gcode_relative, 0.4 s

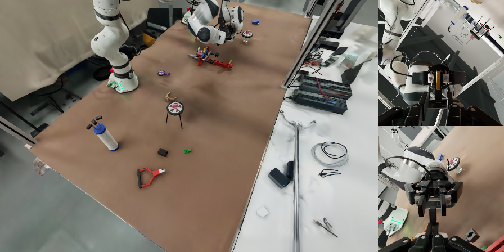R 434 -3 226, -12 88 -45, 72 -24 -65, 4. L 452 29 236, -6 -97 26, 72 -22 -66, 30. Camera 855 -1124 852, -29 49 -82, 87 49 -2

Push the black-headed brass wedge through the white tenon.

T1 G91 G1 X0.0 Y0.3 Z-0.3 A0.0 B0.0 C0.0 S0.4
T2 G91 G1 X-0.8 Y-4.5 Z1.4 A0.0 B0.0 C0.0 S29.8
